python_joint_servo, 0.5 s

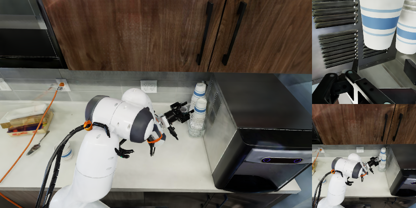R joints -29 30 6 -122 -140 93 158, 587 -432 299, 39 -88 26, 91 40 -1, 74. Camera -150 -208 1004, 73 -2 -68, -1 -100 2
arm.servo_j([-0.502, 0.524, 0.110, -2.129, -2.448, 1.617, 2.760])
arm.gripper.move(0.074)

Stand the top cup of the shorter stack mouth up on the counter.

arm.servo_j([-0.505, 0.558, 0.116, -2.115, -2.485, 1.618, 2.792])
arm.gripper.move(0.073)
